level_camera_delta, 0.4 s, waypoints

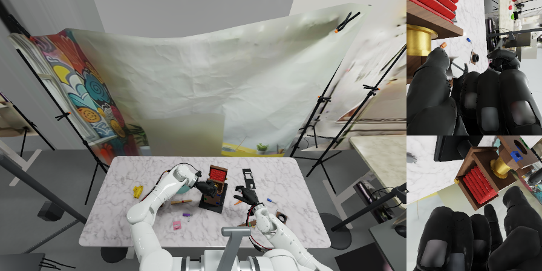R 212 1076 521, -94 19 29, -29 1 -96, 26, tips 18 -136 207, 31 -155 193, 12 -122 113, 25 -126 115, 25 -115 98. L 72 1076 561, 45 74 50, 78 -5 -63, 21, tips -10 150 190, 0 168 192, -9 130 109, -4 127 98, 8 126 85. Camera 1320, 0 73 69, 100 -1 0

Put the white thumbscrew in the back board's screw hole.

R500500500500500500502t501500500i500501500l500500500 L499501503501517501479t499500500i500500500
